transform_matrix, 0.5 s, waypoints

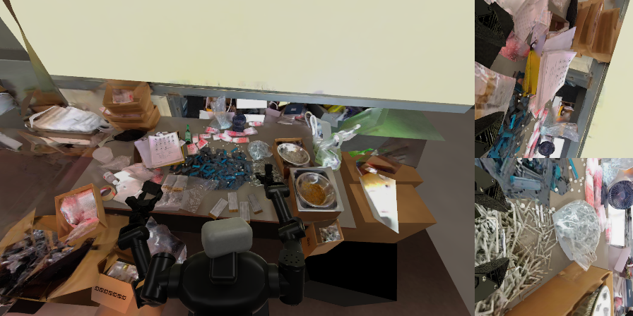R 750 -250 51, 81 0 -59, 0 -100 0, 69. L 542 481 165, 98 -2 -21, 4 -96 27, 92. Camera -102 -27 1261, 64 -2 -77, 0 -100 2
right matrix: 0.589 -0.004 0.808 0.750 -0.001 -1.000 -0.003 -0.250 0.808 0.001 -0.589 0.051; gripper: 0.069
left matrix: 0.209 0.040 0.977 0.542 0.270 -0.963 -0.018 0.481 0.940 0.267 -0.212 0.165; gripper: 0.092

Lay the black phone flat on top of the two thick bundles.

right gripper: 0.070
left matrix: 0.236 0.526 0.817 0.672 0.567 -0.757 0.323 0.498 0.789 0.387 -0.477 0.130
